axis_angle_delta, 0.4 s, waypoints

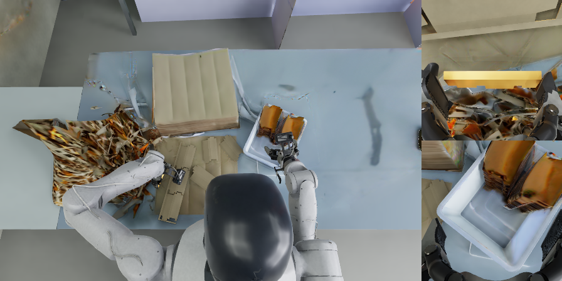R 457 -237 212, 80 15 -59, 19 -98 1, 121. L 349 311 39, 2 3 -100, -95 33 -1, 107. Camera 72 52 1338, 34 1 -94, 0 -100 -1

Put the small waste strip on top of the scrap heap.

left position: 0.9 2.2 10.0; rotation: -0.11 -0.06 0.99 24.0; gripper: 10.4
